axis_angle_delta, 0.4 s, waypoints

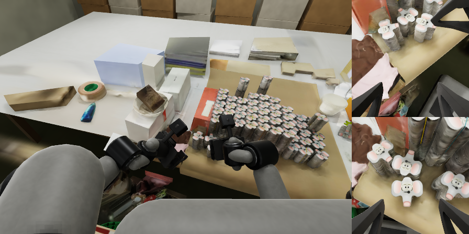R 432 -101 106, 63 10 -77, 15 -99 -1, 66. L 402 52 122, 39 -59 -70, -83 -56 1, 67. Base. Camera 63 60 645, 69 1 -72, 0 -100 -1

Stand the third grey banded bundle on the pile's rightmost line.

right position: -0.1 1.1 -0.2; rotation: 0.31 0.86 -0.40 0.3; gripper: 6.7
left position: 0.0 0.0 0.0; rotation: -0.68 0.73 -0.03 0.1; gripper: 6.8
base: 0.0 0.0 0.0
